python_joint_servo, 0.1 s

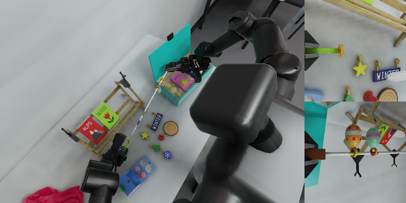R joints 110 -114 -46 -73 27 -19 -70, 410 -342 198, 68 74 0, 0 0 100, 18. L joints -36 60 -72 -112 24 35 -30, 345 163 88, 9 -49 -87, -99 -17 0, 10. Camera 135 202 989, 26 -35 -90, -81 -58 0
right.servo_j([1.923, -1.998, -0.804, -1.269, 0.469, -0.327, -1.227])
right.gripper.move(0.018)
left.servo_j([-0.625, 1.051, -1.262, -1.954, 0.415, 0.612, -0.530])
left.gripper.move(0.010)

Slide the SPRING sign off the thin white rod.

right.gripper.move(0.000)
left.servo_j([-0.597, 0.978, -1.290, -1.828, 0.376, 0.542, -0.518])
left.gripper.move(0.003)
